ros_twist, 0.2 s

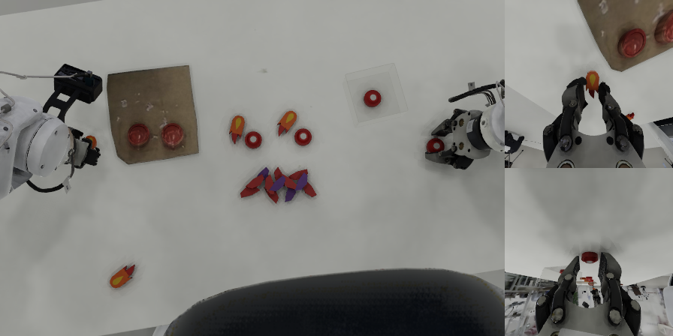R 375 -331 13, 6 34 -94, -99 17 0, 35. L 431 275 52, 13 -8 -99, -46 -89 1, 21. Camera 187 18 1088, 17 -2 -98, -12 -99 0

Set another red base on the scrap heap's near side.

right_twist: {linear: {x: 0.002, y: -0.003, z: 0.003}, angular: {x: -0.02, y: -0.01, z: -0.01}}
right_gripper: {position: 0.000}
left_twist: {linear: {x: 0.011, y: -0.147, z: 0.010}, angular: {x: 0.28, y: 0.44, z: -0.56}}
left_gripper: {position: 0.000}
